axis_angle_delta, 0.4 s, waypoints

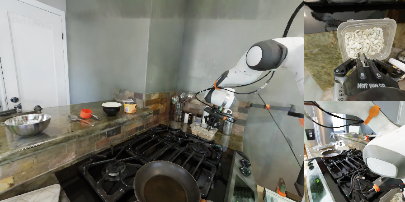R 418 -505 52, 25 -4 -97, 96 -15 25, 16. Camera 230 501 417, 60 -78 -19, -78 -62 8

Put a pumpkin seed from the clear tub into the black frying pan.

position: 0.0 0.0 0.0; rotation: 0.96 0.19 0.20 0.1; gripper: 0.1
